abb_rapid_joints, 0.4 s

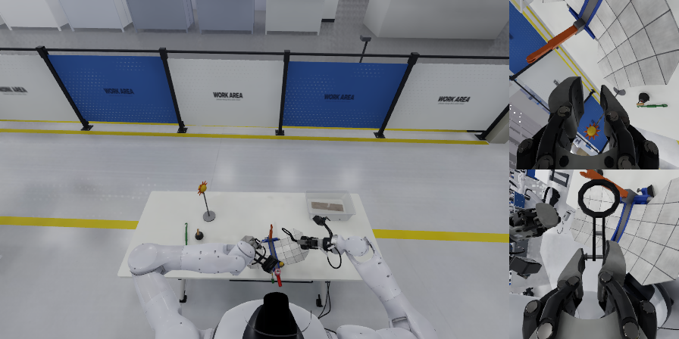R joints -56 -31 68 -109 25 6 58, 424 -154 325, 29 85 -44, 38 -52 -77, 26. L joints -13 -49 4 -127 49 -37 -68, 406 53 307, 56 -23 -79, -58 58 -58, 20. Camera -101 44 1323, 70 2 -71, 3 -100 0
T_ROB_R: MoveAbsJ [-56.0,-30.6,68.3,-108.9,24.8,6.4,58.1], vmax, fine, tool0;
T_ROB_R: g_MoveTo 25.7;
T_ROB_L: MoveAbsJ [-12.8,-49.2,4.0,-127.1,49.4,-36.9,-67.9], vmax, fine, tool0;
T_ROB_L: g_MoveTo 20.4;

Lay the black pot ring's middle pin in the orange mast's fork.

T_ROB_R: MoveAbsJ [-61.5,-41.2,60.2,-114.2,16.5,6.6,47.4], vmax, fine, tool0;
T_ROB_R: g_MoveTo 0.0;
T_ROB_L: MoveAbsJ [-15.1,-49.4,6.1,-127.1,49.4,-35.7,-66.7], vmax, fine, tool0;
T_ROB_L: g_MoveTo 21.0;
